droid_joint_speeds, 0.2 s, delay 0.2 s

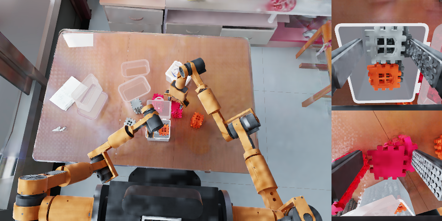R joints 161 -104 -130 -28 38 98 61, 509 -33 91, -10 6 -99, -50 -87 0, 65. L joints -104 -106 146 -95 -4 115 -149, 375 79 77, 0 -1 -100, 100 0 0, 61. Camera 68 -2 1376, 30 1 -95, 6 -100 1

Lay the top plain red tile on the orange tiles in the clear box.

[0.00, 0.00, 0.01, 0.00, -0.01, 0.00, 0.00, 0.15, -0.02, -0.02, -0.01, -0.06, -0.01, 0.09, -0.02, 0.14]
